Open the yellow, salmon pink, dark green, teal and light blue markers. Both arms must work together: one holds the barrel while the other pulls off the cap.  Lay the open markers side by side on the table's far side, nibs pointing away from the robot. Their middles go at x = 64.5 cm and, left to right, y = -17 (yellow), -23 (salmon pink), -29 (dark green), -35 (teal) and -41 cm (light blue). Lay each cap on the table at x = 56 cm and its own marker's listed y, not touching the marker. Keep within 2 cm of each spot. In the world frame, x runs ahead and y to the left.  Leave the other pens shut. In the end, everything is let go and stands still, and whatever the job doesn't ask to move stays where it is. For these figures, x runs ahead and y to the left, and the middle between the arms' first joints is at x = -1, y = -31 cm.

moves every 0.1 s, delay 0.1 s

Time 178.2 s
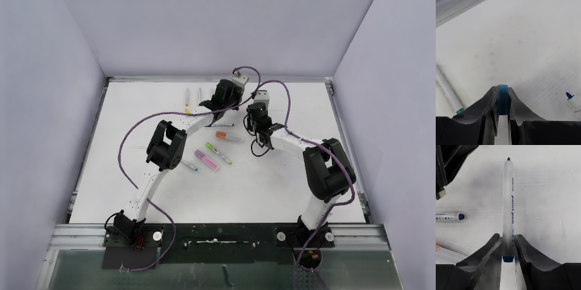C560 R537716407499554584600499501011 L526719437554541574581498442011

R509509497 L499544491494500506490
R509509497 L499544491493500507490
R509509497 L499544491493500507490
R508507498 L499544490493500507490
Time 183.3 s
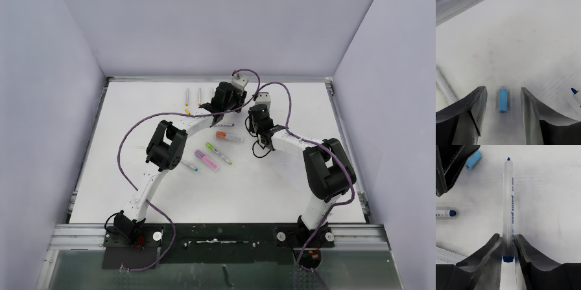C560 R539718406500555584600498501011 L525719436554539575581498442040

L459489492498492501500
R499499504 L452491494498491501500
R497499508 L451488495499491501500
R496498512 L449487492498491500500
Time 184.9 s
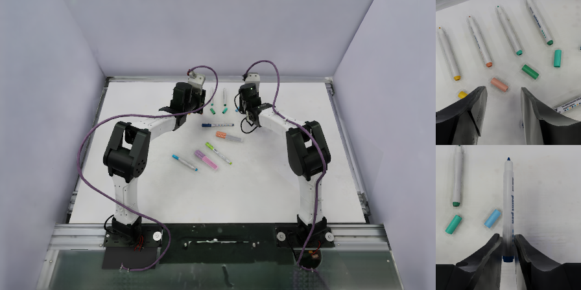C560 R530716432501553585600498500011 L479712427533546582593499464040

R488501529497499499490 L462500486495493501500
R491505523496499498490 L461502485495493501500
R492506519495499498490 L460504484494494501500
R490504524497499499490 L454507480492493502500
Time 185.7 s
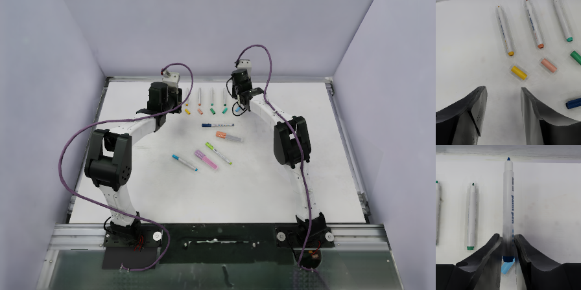C560 R524716448500553585600498501011 L455708423519549585598499478040

R497524504 L459512479492495502500
R497527504 L465512481493496502500
R497522504 L479513483493499501500
R498523503 L490518485493501501500
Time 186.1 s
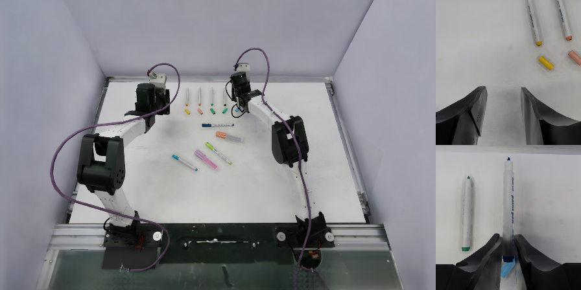C560 R524722448501555584600497501011 L443708420512551585599499486040

R498524502 L497519487494502501500
R498523502 L499519488495502501500
R498523502 L499519489495502500500
R498520501 L499517492496501500500
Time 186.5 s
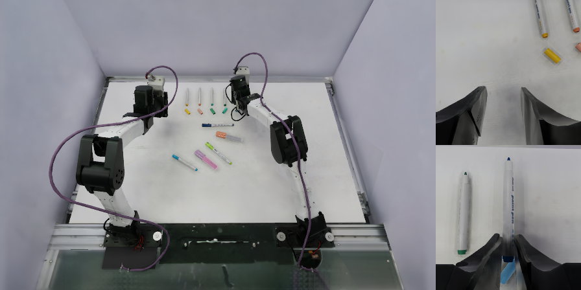C560 R524727449501555584600497501011 L441711419512553584599500486040

R499517501 L500514493497501500500
R499516501 L499513494
R499516501 L499514494497501500500
R499516501 L499513494497501500500
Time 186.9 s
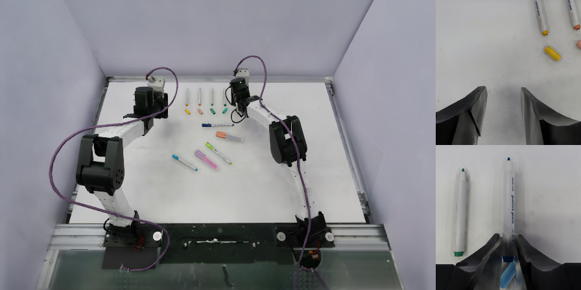C560 R524729449501554584600497501011 L442712418512553584599499486040

R499517500 L499513494497501500500
R499517500 L499513493496501500500
R499516500 L499513493496501500500
R499514499 L499513493496501500500
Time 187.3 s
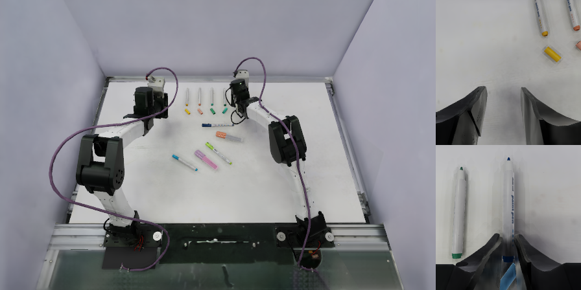C560 R524731449501554584600498501011 L442712418512553584599499486040

R499513499 L499513493496501500500
R499512499 L499513493496501500500
R499510500 L499513493496501500500
R499510500 L499512494496501500500
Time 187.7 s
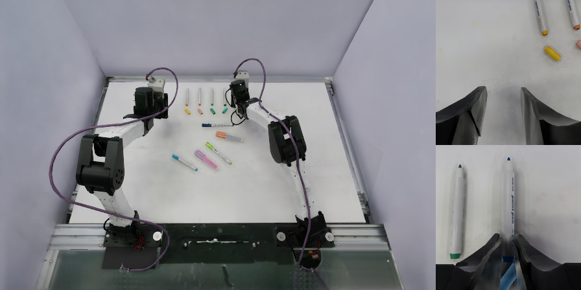C560 R524732449501554584600498501011 L442712418513553584599499485040

R499510499 L499509496
R499507500 L499506498
R499506500 L499506498
R499505500 L499506498
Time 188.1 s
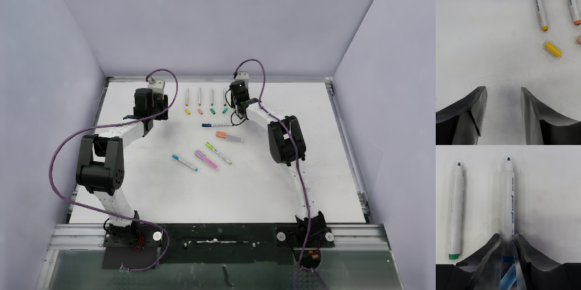C560 R524733449501554584600497501011 L441713417513554583599499485040

R499505500 L499506498
R499505500 L499506498
R499506500 L500506498
R499506500 L500506498
R499505500 L500505498
R499503500 L500505498
R499502500 L500505498
R499502500 L500505498
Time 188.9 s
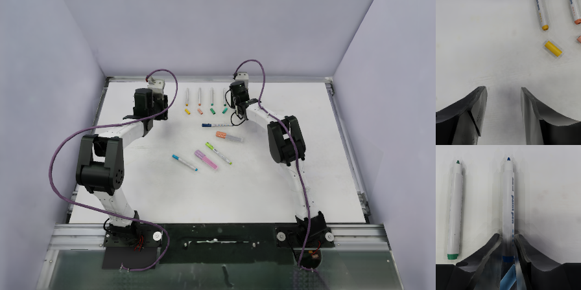C560 R524734449500555584600497501011 L441714417513554583599499485040

R499502500 L500505498
R499502500 L500505498
R499502500 L500504499
R499502500 L500504499
L500504499
L500504499
L500503499
L500503499
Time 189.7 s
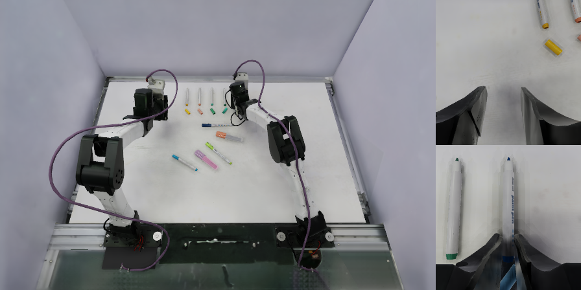C560 R524735449500555583600497501011 L441714417513555583599499485040

L500503499
R499499502 L500503500
R499499503 L500503500
R499499504 L500503500
R499497506 L500502500
R499496505501500500530
R500496504500500500530
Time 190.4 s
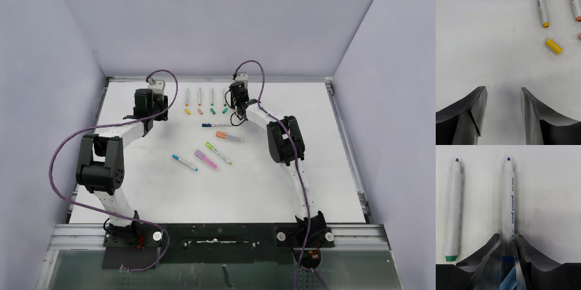C560 R523735449500555584600497502012 L441714417513555582599499485040

R501497502500500500527
R501497502
R501497502
R501497502
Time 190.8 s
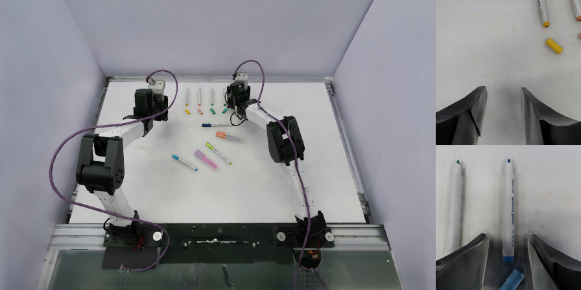C560 R523735450500555584600497502040 L441715417513556582599499485040

R501496502
R501495502
R501493502
R501480503503500501500
R500466503505500502500
R500446504508500503500
R500427505511501504500
R500428505511501504500
R498428499511499504500
R497438492509497503500
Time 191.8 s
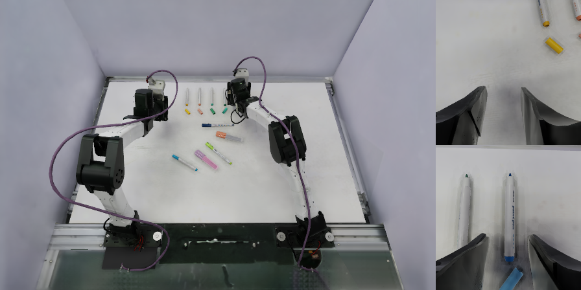C560 R523727451499551586600499502040 L441715417513556582599499485040

R494455476506493502500
R490466464504489501500
R488470464503488501500
R482468464505486502510
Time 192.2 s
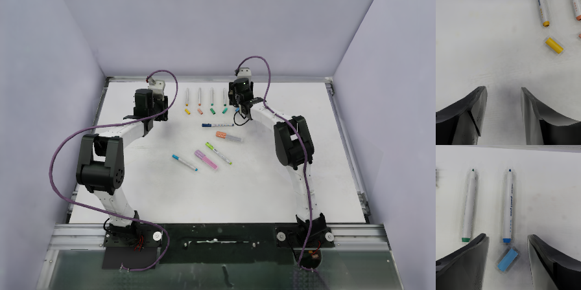C560 R524723443495551586600498507040 L441715417513556582599499485040

R476466462506485503510
R474470456505484502507
R477469467505487503500
R477469468506486503513
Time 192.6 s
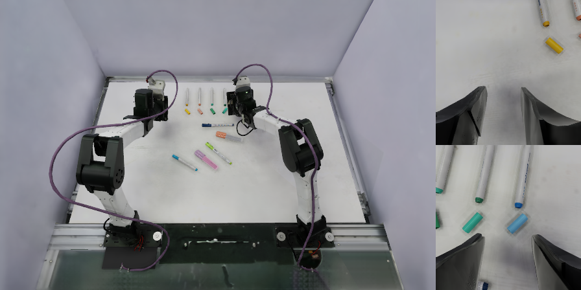C560 R521723431485553584598498519049 L441715417513556582599499485040

R480472466505486503513
R480477456504484502509
R481475466504487502500
R478474466505486502500
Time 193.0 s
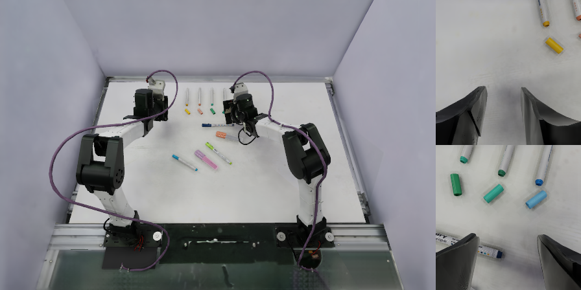C560 R518723420475554581595498531061 L441715417513556582599499485040

R479475464505486502500
R480481455503485501500
R482480464503487502500
R481478465504487503500
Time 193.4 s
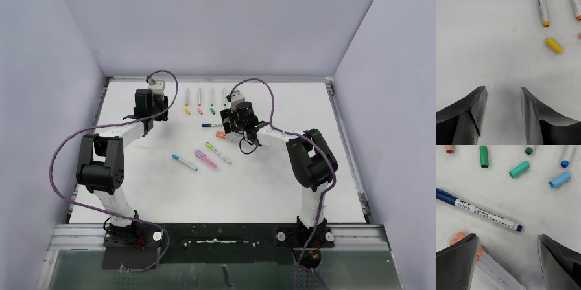C560 R514722409466555577591497542061 L441715417513556582599499485040

R482480463503486503500
R482484454502485501500
R482482463502487502500
R481482463503486502500
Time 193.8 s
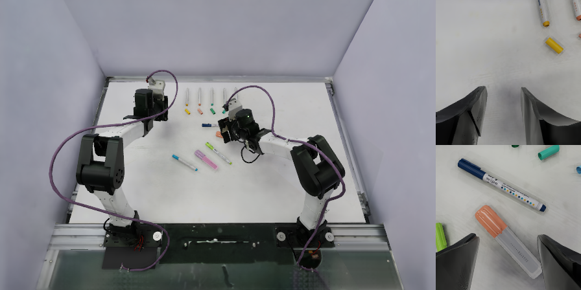C560 R511722398458555572585498552061 L441715417513556582599499485040

R483485461502486502500
R484489454501485501500
R484487463501488501500
R485488467502488502500
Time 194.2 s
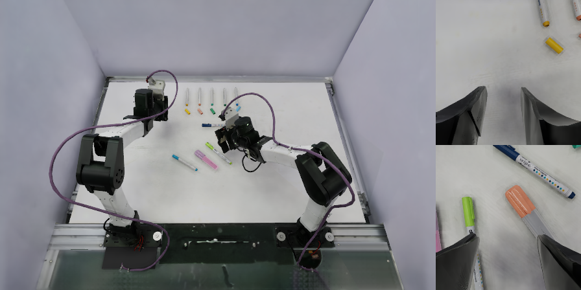C560 R507722387450556566578498562061 L441715417513556582599499485040

R488491471502490501500
R491496469501490501500
R491497476501492501500
R491497485502494502500
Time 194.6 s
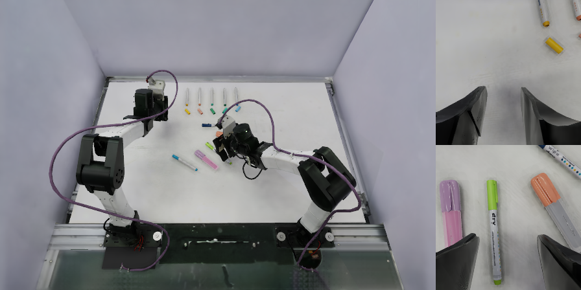C560 R505723379445557560573498569061 L441715417513556582599499485040

R493496492502496503500
R494497494503497503500
R494500494502498502500
R495503494501498502500
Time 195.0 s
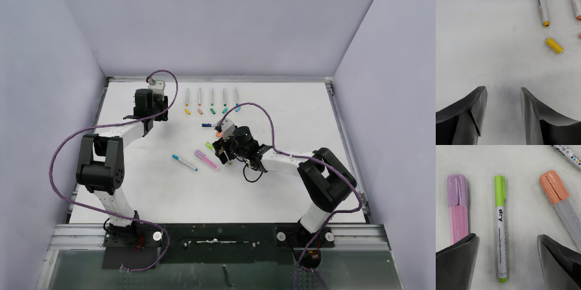C560 R504724377443556560571498570061 L441715417513556582599499485040

R494504495
R495507495
R496509494
R496506494
